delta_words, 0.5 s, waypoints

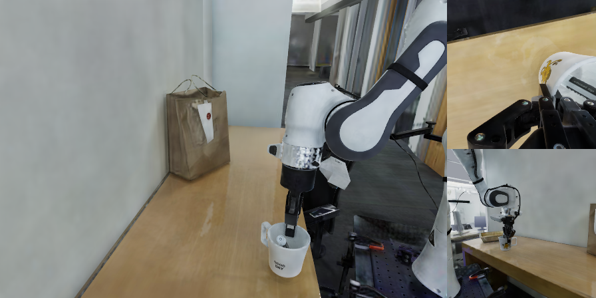R 168 424 561, -4 99 -11, -33 -11 -94, 7. Camera 529, 1 36 93, 100 -2 0

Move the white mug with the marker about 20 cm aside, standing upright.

R right 9 up 7 away 146 ccw 1 close 7
